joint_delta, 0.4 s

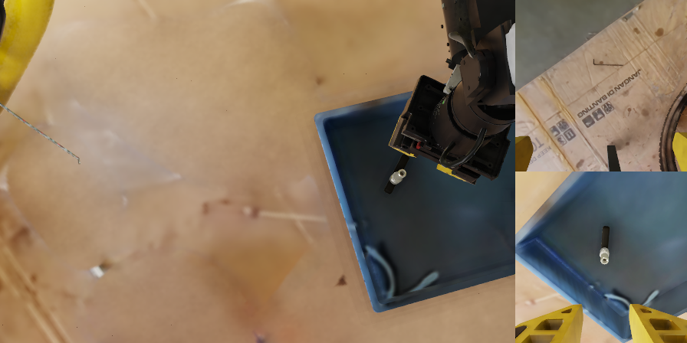R joints 6 151 65 -6 0 30, 320 -426 120, -3 0 -100, -41 -91 1, 31. L joints 13 78 99 -84 6 10, 275 503 658, 45 -1 -89, 1 -100 2, 94. Camera -9 2 1289, 25 -21 -95, -2 -98 21

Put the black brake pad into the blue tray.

R500483502488500500501 L500500500500500500501
